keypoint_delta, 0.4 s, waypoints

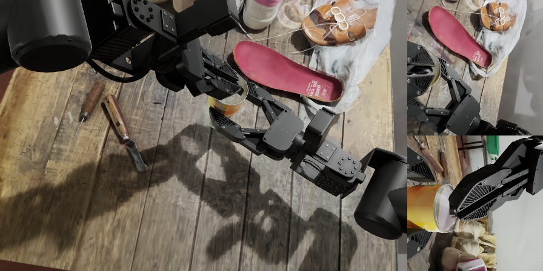R 96 596 281, -78 16 61, 61 0 79, 65. L 98 537 277, 70 71 9, 13 -1 -99, 15. Camera 710, 9 94 32, 100 -9 0

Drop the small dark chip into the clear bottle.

R500500500504500504497500496 L500499500504500469498500527
